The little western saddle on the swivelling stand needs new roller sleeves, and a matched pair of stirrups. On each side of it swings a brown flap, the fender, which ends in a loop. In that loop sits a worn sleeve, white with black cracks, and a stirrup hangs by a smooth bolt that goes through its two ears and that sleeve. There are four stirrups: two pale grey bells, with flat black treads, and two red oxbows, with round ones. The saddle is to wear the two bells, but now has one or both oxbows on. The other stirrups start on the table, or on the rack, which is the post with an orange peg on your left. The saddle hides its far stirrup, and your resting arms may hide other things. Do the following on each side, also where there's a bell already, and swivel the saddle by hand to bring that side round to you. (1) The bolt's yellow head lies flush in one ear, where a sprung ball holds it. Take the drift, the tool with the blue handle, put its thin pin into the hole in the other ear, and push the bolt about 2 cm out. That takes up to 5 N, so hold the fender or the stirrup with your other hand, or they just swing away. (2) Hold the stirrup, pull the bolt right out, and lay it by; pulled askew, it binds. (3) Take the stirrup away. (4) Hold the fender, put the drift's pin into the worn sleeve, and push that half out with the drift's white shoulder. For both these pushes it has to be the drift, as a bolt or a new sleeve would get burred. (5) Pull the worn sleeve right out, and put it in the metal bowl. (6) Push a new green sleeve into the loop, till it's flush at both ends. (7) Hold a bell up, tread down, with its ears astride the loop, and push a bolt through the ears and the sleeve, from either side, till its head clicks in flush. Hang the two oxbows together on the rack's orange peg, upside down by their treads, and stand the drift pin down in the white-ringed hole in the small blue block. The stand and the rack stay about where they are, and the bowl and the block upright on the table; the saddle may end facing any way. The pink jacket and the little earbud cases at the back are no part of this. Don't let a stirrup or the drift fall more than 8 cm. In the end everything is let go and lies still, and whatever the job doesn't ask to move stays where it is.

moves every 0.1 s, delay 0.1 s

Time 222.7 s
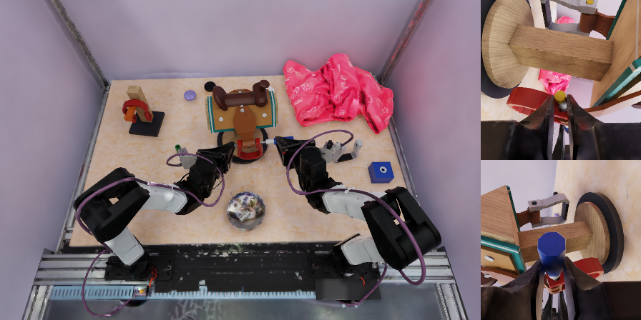C561 R527704382479528594512596474022 L486706380519525595498403526012

L500497500
L500496500
L500496500
L500497500
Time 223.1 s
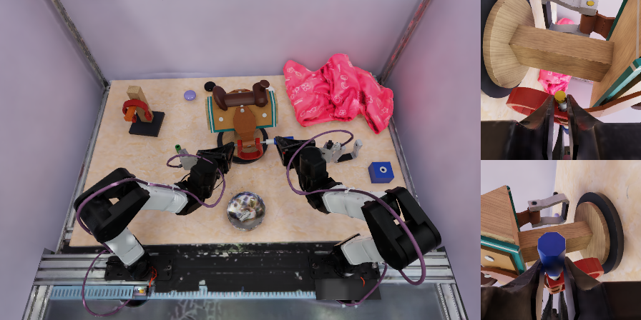C561 R527704382479528594512596474022 L486706380517526595497404527012

L500497500
L500497500
L500496501
L500497500
L500497501
L501497501
L501497501
L501497501
L501497500
L501497501
L501497501
L501497501
L501497500
L501497500
L501497500
L501497500
R504499502501498500490 L501497500
R507499503501497499490 L501497500
R510498505501495499490 L500497501
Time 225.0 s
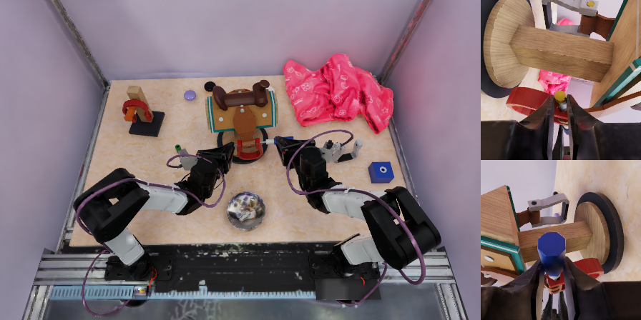C561 R527705383478528593512596474022 L486706380517526595496404527012

R512497505501494498490 L500497501
R511496505501494498490 L501498500
R509495504501493498490 L500498500
R514493503501494498490 L500497501
